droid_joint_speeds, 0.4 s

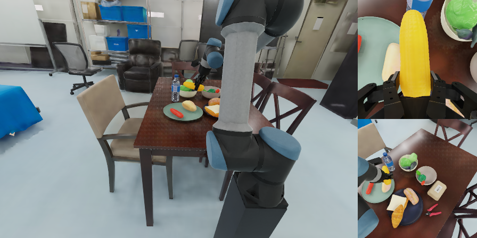R joints -182 -68 99 -134 -79 -59, 656 161 163, 25 17 -95, 84 -53 12, 47. Camera -387 317 502, 87 -3 -49, -1 -100 5

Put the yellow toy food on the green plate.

[0.31, -0.26, 0.45, -0.29, -0.19, 0.67, 0.92]
